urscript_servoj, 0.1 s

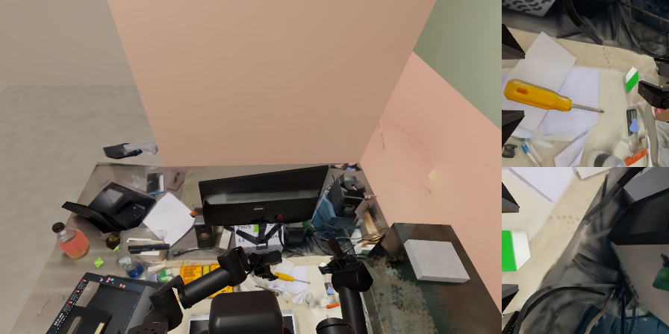R joints 3 -25 -11 -106 30 54 67, 404 -397 60, 41 24 -88, 51 -86 1, 71. L joints -39 14 -67 -94 4 49 -37, 382 -145 68, 7 -62 -78, -100 -2 -7, 52. Camera -58 -2 1253, 68 -4 -73, -4 -100 2
servoj([0.0571, -0.4306, -0.1903, -1.8533, 0.5154, 0.9495, 1.1772]) # right
rq_move(85) # right
servoj([-0.6725, 0.2464, -1.1701, -1.6372, 0.0761, 0.8608, -0.6497]) # left
rq_move(130) # left

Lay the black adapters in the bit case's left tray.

servoj([0.0571, -0.4306, -0.1903, -1.8532, 0.5154, 0.9484, 1.1772]) # right
rq_move(86) # right
servoj([-0.5936, 0.2904, -1.0661, -1.7643, 0.1737, 1.0532, -0.4776]) # left
rq_move(110) # left
